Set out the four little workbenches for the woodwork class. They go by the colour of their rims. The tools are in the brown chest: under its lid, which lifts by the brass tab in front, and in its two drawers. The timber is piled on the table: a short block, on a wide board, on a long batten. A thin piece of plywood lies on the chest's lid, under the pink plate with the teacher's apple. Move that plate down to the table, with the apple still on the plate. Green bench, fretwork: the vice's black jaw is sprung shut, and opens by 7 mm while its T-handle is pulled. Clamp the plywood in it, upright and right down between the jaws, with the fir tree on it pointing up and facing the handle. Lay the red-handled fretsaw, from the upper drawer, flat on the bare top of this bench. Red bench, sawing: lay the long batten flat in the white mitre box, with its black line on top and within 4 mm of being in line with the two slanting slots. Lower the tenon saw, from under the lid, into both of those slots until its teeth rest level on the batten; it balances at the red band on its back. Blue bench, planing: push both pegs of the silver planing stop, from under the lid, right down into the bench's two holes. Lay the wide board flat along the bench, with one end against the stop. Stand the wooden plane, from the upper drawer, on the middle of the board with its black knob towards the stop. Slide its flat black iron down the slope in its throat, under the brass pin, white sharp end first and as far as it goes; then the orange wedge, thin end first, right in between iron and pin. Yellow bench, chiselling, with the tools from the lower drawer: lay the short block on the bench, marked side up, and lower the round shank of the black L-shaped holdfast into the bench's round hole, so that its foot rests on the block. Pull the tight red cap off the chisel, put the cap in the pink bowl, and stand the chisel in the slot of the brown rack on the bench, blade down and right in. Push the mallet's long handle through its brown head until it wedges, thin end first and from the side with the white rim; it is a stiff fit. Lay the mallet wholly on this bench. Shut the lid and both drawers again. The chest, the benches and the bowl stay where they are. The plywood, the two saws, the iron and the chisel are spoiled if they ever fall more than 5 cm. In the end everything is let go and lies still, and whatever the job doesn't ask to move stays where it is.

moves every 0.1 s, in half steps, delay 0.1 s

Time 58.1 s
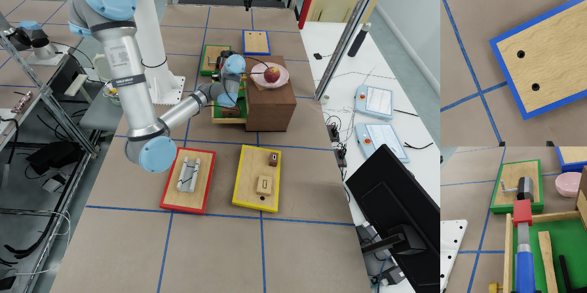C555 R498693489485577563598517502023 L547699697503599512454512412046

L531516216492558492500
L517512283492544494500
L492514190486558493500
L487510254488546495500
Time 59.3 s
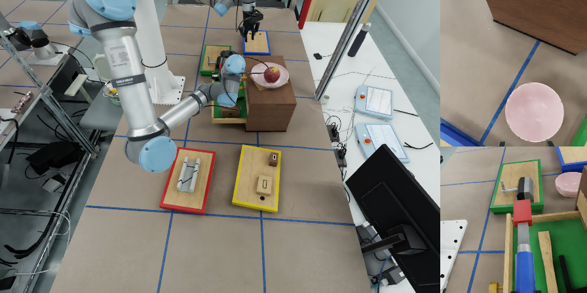C555 R498693489485577563598517502023 L541702598512599489410506457046

L344460200470552498500
L371464264474542497500
L401470323480530499500
L365454293474536499500
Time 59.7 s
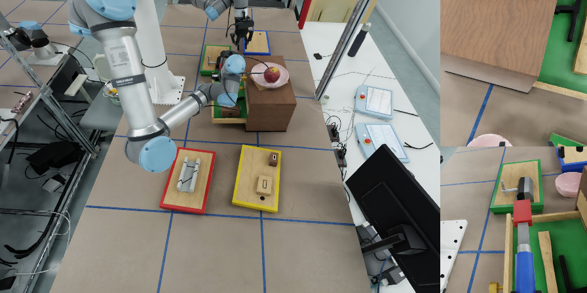C555 R498693489485577563598517502023 L526699568509597477404503474046

L334438268470540502500
L355444303474534501500
L350438310472534501500
L378446354478526501500
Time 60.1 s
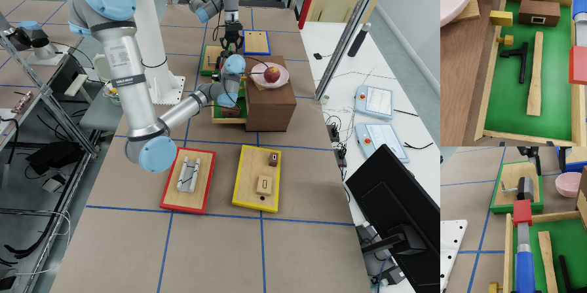C555 R498693489485577563598517502023 L510693544505594466401501488046

L413460400484518501500
L443474437490512501500
L468484466494506500500
L483492483
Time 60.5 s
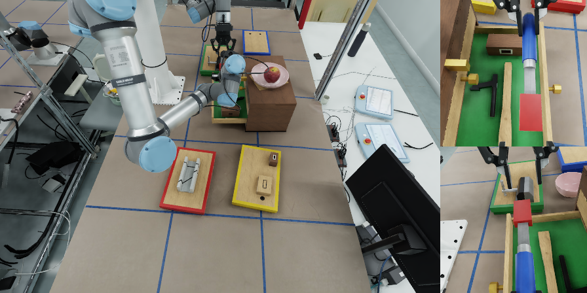C555 R498693489485577563598517502023 L498688530501591459400500496046

L491494490
L496496494
L498496496
hold
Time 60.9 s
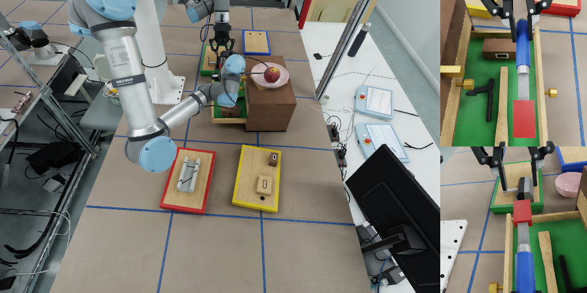C555 R498693489485577563598517502023 L497688528501591458400500497046

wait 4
L502508496
L501514490
L501516488
L501522484
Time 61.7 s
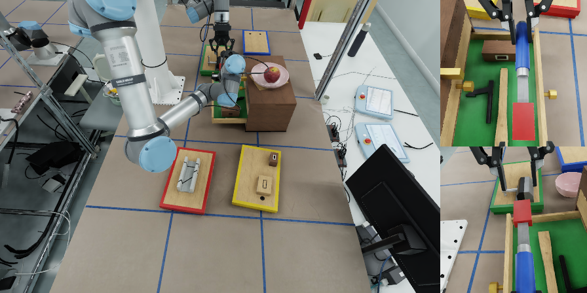C555 R498693489485577563598517502023 L497688528501591458400500497046

L499522484
L499522482
L499522482500502500500
L501518486
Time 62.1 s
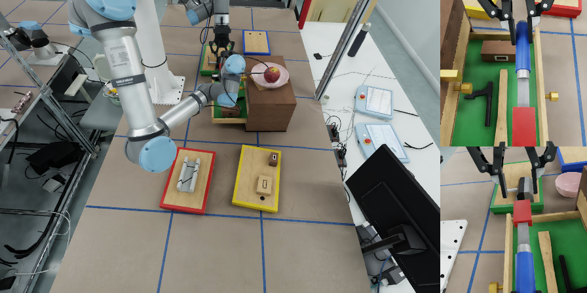C555 R498693489485577563598517502023 L497690526501591458400500497046

L501518488
L501516488
L501516488
L499516488
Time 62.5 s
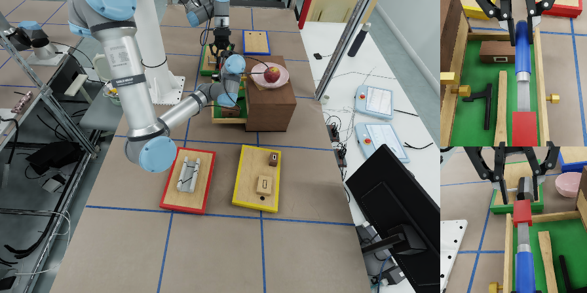C555 R498693489485577563598517502023 L497692524501590457400500498046

L499514490
L499514490
L500512492
L500512492
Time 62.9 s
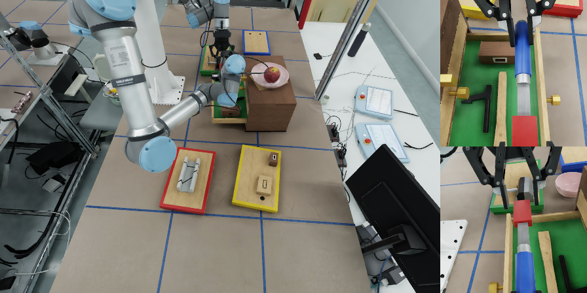C555 R498693489485577563598517502023 L497693523501590457400500498046

L500510494
L500510496
L502508496
L502508496
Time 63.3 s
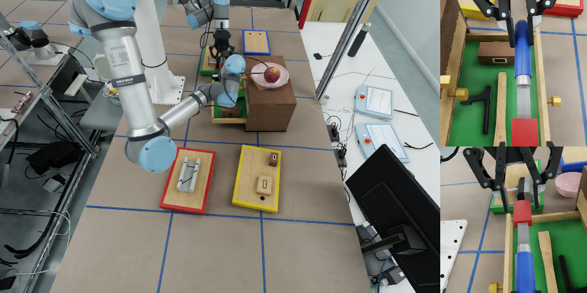C555 R498693489485577563598517502023 L497694522501590457400500498046

L502508494
L500510494
L500510494
L500510494
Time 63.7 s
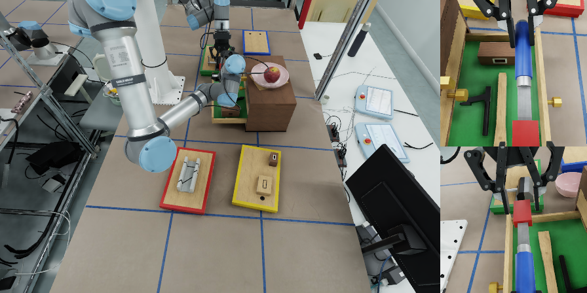C555 R498693489485577563598517502023 L497695521501590457400500498046

L500510494
L500510494
L500510494
L500508496
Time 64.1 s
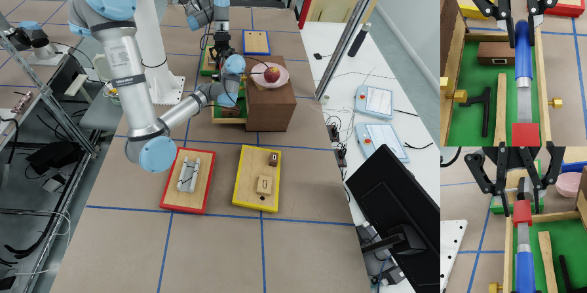C555 R498693489485577563598517502023 L497696521501590457400500498046

L500506498500502502460
L500504498500502502460
L500504500500502502460
hold
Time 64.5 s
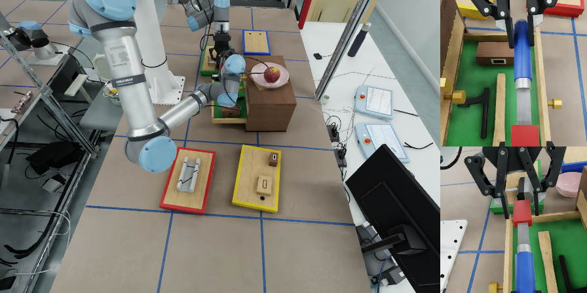C555 R498693489485577563598517502023 L497696520500590457400499499039

L504502502500500500468
L502500502500500500471
L502500502500498500471
L502500502500498500471
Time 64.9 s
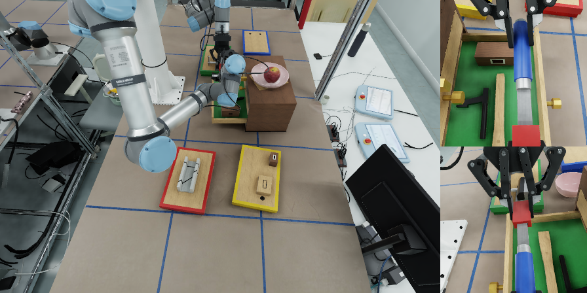C555 R498693489485577563598517502023 L497696520499590457400499499029

hold
hold
hold
hold
hold
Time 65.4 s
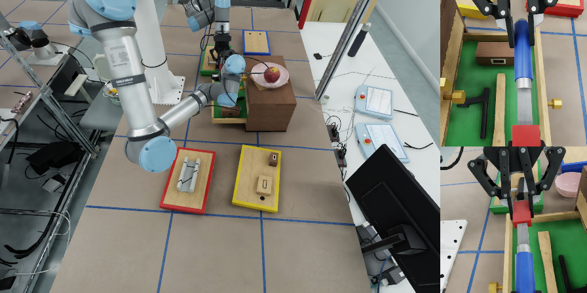C555 R498693489485577563599517502023 L497696520500590457400499498028

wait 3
L498500508
L499500516
L499500518
L499500522
L499500522
L499500524
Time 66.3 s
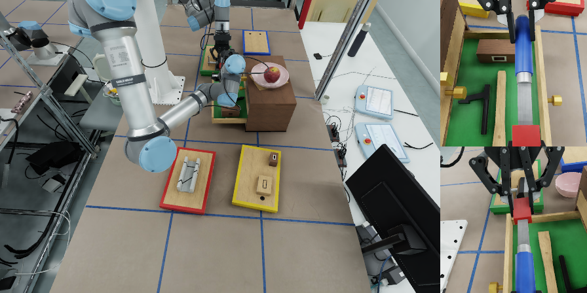C555 R498693489485577563598517502023 L497696522500590457400499498028

L499500524
L499500520
L499500518
L499500516
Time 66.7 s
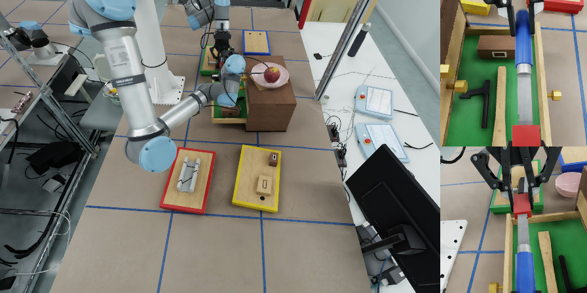C555 R498693489485577563598517502023 L497696525500590457400499498028

L499500514
L499500514
L499500512
L499500512
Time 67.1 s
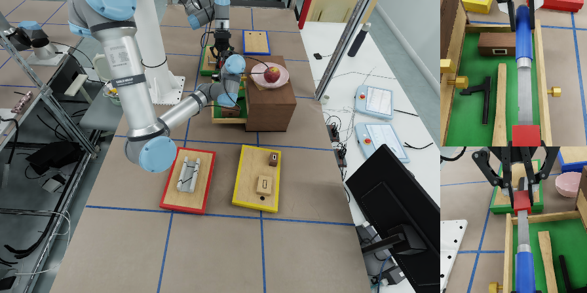C555 R498693489485577563598517502023 L497697527500590457400499498028

L499500510
L499498510
L496498506
L496498506
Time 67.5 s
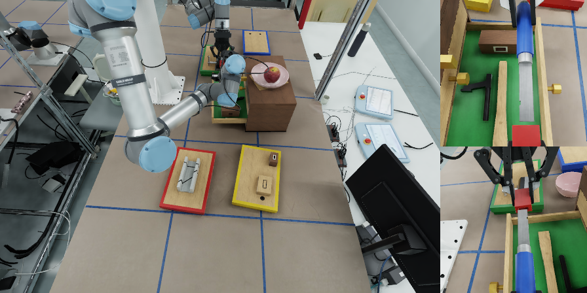C555 R498693489485577563598517503023 L497697529500591458400499498028

L496498504
L496498506
L496498506
L496500506
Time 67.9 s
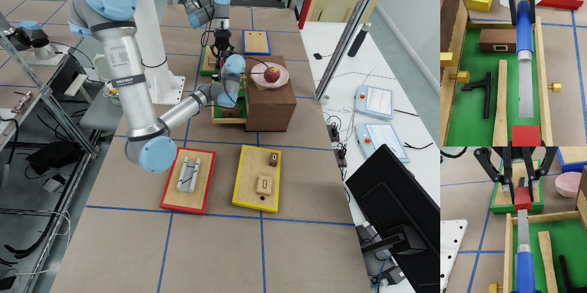C555 R498693489485577563598517502023 L497697530500591458400499498028

L498500506
L498500506
L498498506
L496498506
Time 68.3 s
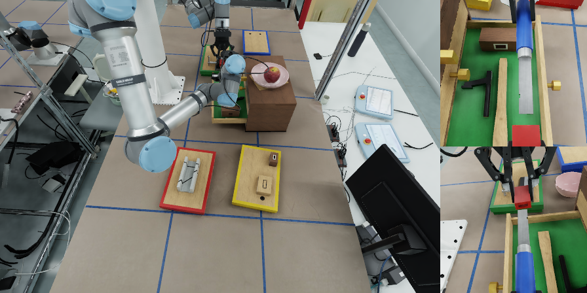C555 R498693489485577563598517502023 L497697531500591458400499498028

L496498504
L496498502
hold
hold
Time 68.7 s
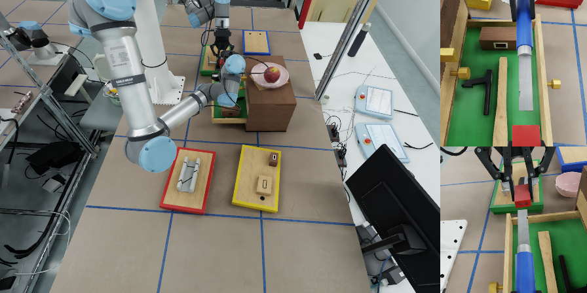C555 R498693489485577563598517502023 L497696531500590457400499498028

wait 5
L513502519506502498490
L539502556514502495490
L550502575518504495490
L546502568516502495490
L533502550510502497490
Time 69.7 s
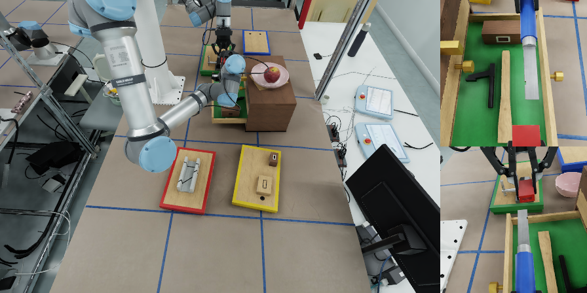C555 R498693489485577563598517502023 L500696536501592461400500499028

L520500529506500498490
L509500516
L505500510
L502502506
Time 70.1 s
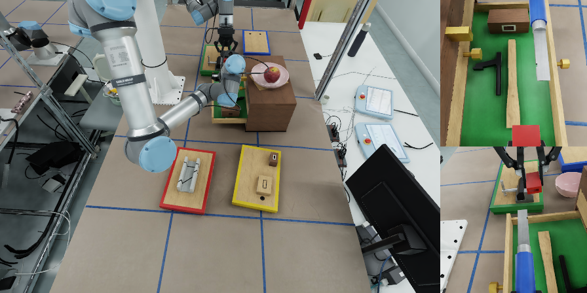C555 R498693489485577563598517502023 L503696540501593464400501500028

L502502504
hold
hold
L525524525506502500490
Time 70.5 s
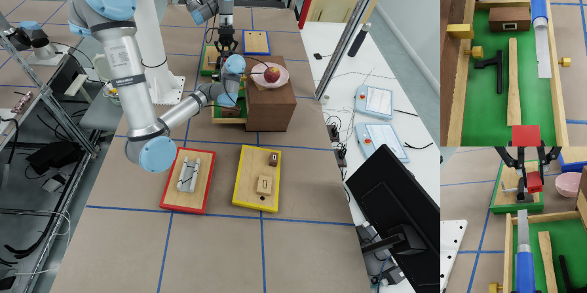C555 R498693489485577563598517502023 L503697541502593464400502500028

L585584590522504497490
L658654688544508496490
L646644677540506496490
L614612644532506498490
L633632701540506502490
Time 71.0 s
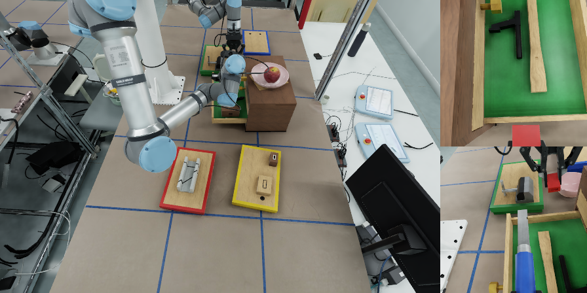C555 R498693489485577563598517502023 L517709556503597476400504502028

L601600659530504502490
L622622718538506506490
L591592671528504505490
L581582666526504505490
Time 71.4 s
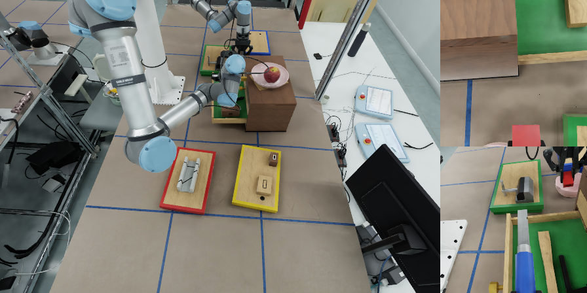C555 R498693489485577563598517502023 L531723577502600490400502505028

L554554615518502505490
L534536576512500503490
L518520543506500502490
L509510522
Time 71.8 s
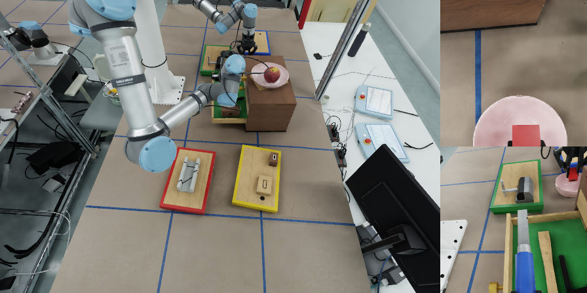C555 R498693489485577563598517502023 L538730593500600499400500506028

L503506510
L502504504
hold
hold
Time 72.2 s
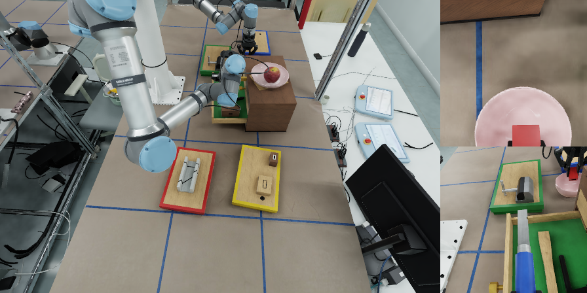C555 R498693489485577563598517502023 L539731595500600500400500506028

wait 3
L498508498
L498516498
L498526498
L498532498
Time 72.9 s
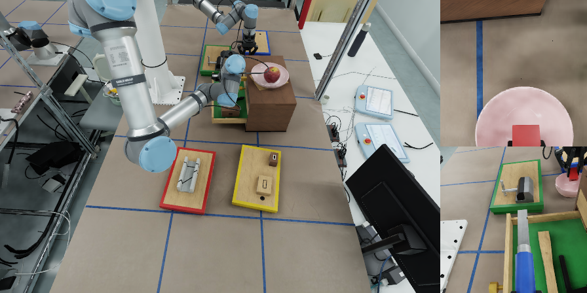C555 R498693489485577563598517502023 L539732595500600500400500506028

L498534498
L498534498
L498532498
L498530498
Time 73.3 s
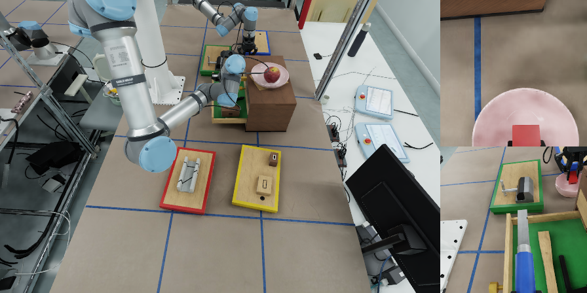C555 R498693489485577563598517502023 L539736595500600500400500506028

L498526496
L498520496
L498518496
L498516496
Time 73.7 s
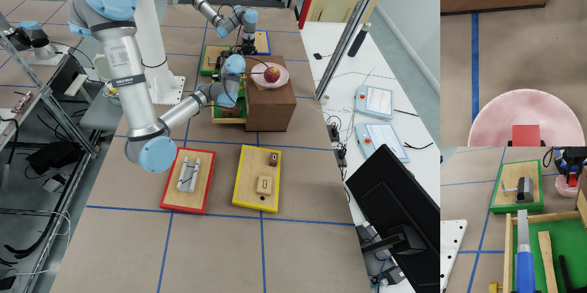C555 R498693489485577563598517502023 L539739595500600500400500506028

L498516496
L498516496
L498516496
L498514496
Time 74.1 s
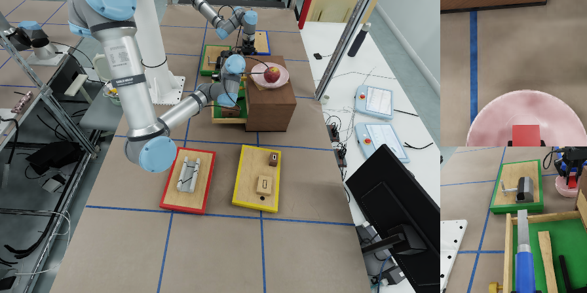C555 R498693489485577563598517502023 L539741595500600500400500506028

L498512496
L498512496
L498508496
L498508496
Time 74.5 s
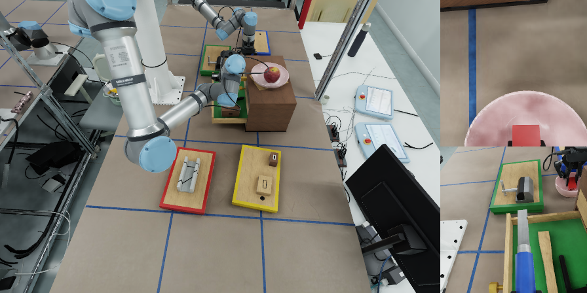C555 R498693489485577563598517502023 L539742595500600500400500506028

L498508496
L498508496
L498508494
L498508494
